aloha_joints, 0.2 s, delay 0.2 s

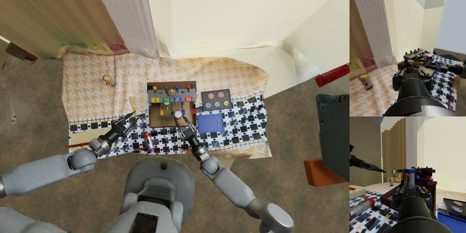R joints -40 43 -53 90 39 40 15, 469 -39 102, 74 67 6, 67 -74 -1, 38. L joints 3 -8 87 -124 -60 -19 -22, 435 158 170, 78 -52 -34, -56 -83 0, 31. Camera 364 -40 1082, 10 2 -99, 18 -98 0
[0.058, -0.146, 1.518, -2.169, -1.055, -0.326, -0.379, 0.30, -0.702, 0.748, -0.934, 1.565, 0.674, 0.695, 0.255, 0.37]

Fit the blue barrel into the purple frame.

[0.058, -0.146, 1.518, -2.169, -1.055, -0.326, -0.379, 0.29, -0.740, 0.784, -0.837, 1.531, 0.684, 0.657, 0.184, 0.01]
